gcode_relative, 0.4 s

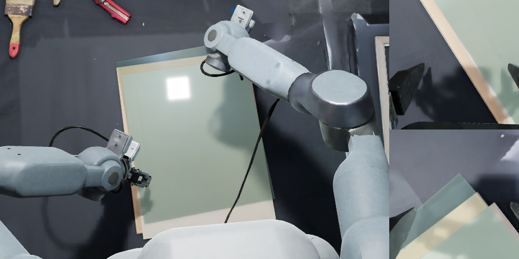R 575 -131 19, 25 -15 -96, -52 -85 0, 101. L 273 171 32, 9 -11 -99, -48 -88 6, 90. Camera 104 22 1459, 18 -2 -98, -9 -100 0

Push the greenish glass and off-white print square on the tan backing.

T1 G91 G1 X6.1 Y0.3 Z-3.9 A-1.0 B-1.4 C-3.7 S101.4
T2 G91 G1 X-48.3 Y-4.0 Z-2.9 A0.2 B-1.1 C-5.8 S90.0
